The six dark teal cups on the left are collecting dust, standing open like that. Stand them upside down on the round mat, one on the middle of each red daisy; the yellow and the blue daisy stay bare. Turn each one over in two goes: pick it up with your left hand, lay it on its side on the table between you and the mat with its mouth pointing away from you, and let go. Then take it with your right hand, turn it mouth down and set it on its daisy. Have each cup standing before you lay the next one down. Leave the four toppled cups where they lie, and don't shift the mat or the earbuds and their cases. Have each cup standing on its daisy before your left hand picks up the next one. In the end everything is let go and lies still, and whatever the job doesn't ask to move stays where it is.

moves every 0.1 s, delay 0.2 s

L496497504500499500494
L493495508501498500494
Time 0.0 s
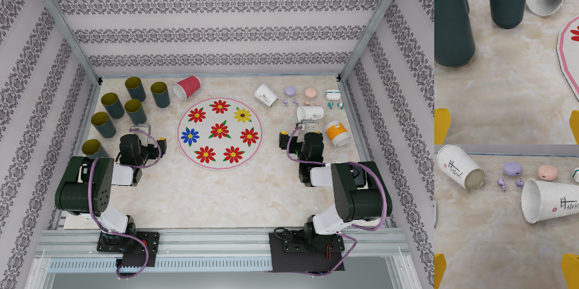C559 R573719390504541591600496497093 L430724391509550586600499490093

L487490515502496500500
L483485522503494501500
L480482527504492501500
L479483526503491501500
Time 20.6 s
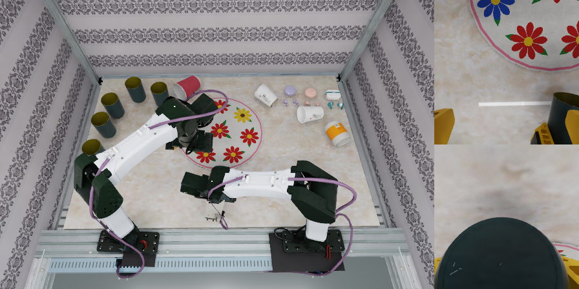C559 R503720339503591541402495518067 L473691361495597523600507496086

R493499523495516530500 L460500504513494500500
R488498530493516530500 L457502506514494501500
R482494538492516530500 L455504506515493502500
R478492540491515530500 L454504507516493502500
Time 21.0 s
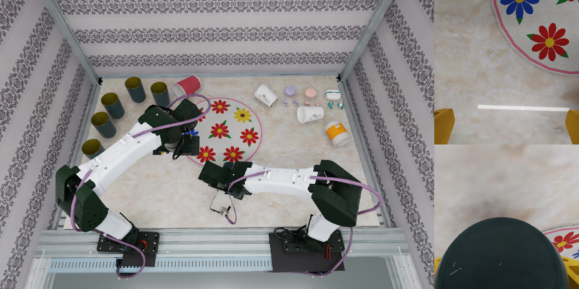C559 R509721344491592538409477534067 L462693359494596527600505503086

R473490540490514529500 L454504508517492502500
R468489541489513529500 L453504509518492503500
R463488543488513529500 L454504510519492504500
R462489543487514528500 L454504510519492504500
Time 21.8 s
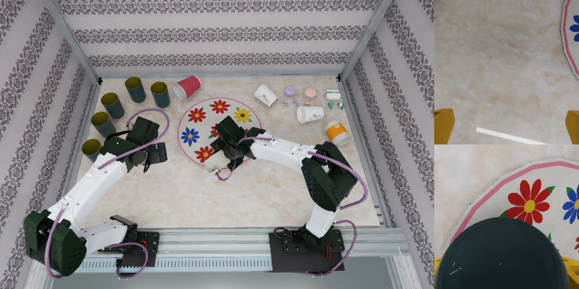C559 R504720369463589527442456568067 L434701359485588545597505523086

R465488543486514527500 L454504512521489508500
R465488543486514527500 L455502513521489508500
R465487544486514527500 L455502513521488509500
R466487544486515528500 L456501513521488510500
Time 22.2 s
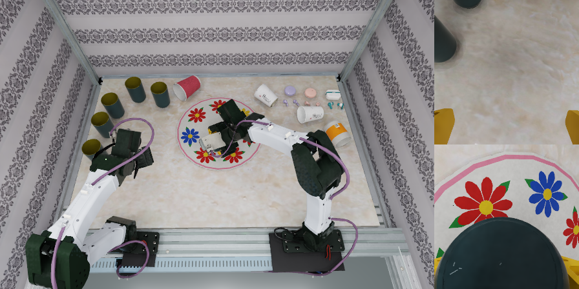C559 R498719382450584522463456582067 L420706359475581553594505535086

R466487545485515528500 L457500513522488510500
R466487545485515528500 L458498513522488511500
R466486546485514528500 L461495513523488511500
R467486546486514528500 L464492513523488512500
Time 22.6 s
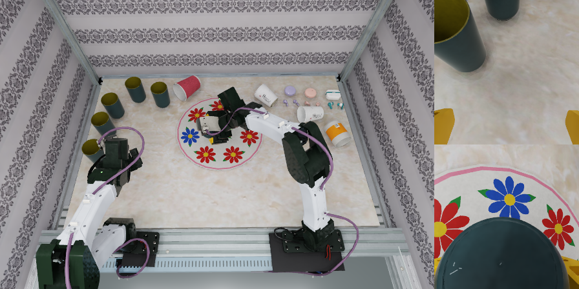C559 R491718395438576521486463592067 L407712359464572559588506547086

R468487546486514528500 L468490512523488512500
R469488546486514528500 L470489511522488512500
R469490546486513528500 L474488509520489511500
R470491547486513527500 L477485508520489510500
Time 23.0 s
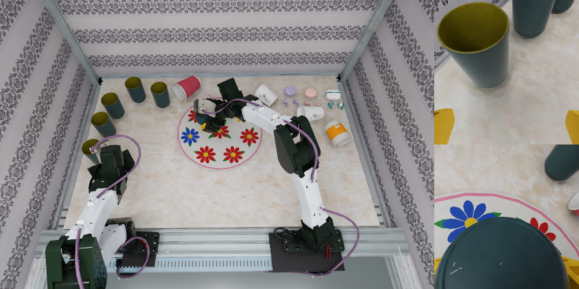C559 R484717407428565523508476597067 L398716360453561563582505557086

R473495543487512526500 L480483507519490510500
R476499539489511524500 L482484505518490509500
R482506525493507519500 L483485504515491508500
R486511516497503514500 L484486503513492507500
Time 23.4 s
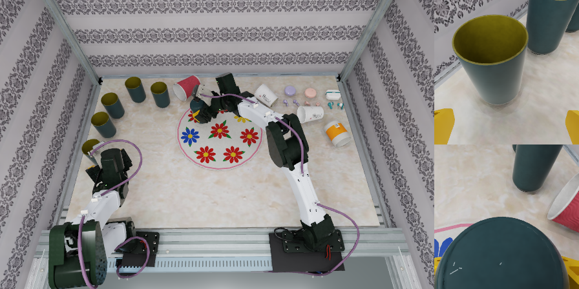C559 R478718420420554526527493596067 L394717362445551566578504563086

R489510509501500511500 L486486504511494506500
R491509507503498509500 L487488503510495505500
R492506505503498508500 L490489501508496504500
R493506503502498507500 L492490499507497504500
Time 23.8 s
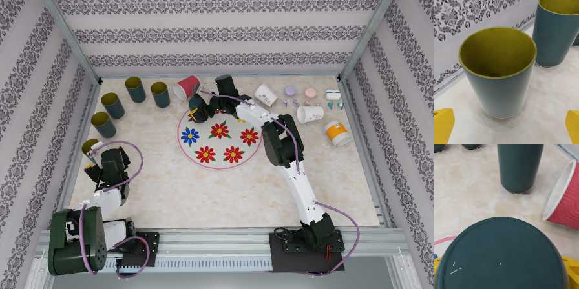C559 R475722424418549528533501594067 L391717364440545566575502566086

R494506503502498506500 L494490497506497503500
R494507502501498506500 L494492497506497503500
R495507502501498505500 L495493496505497503500
R495508501501498505500 L495493496505497503500
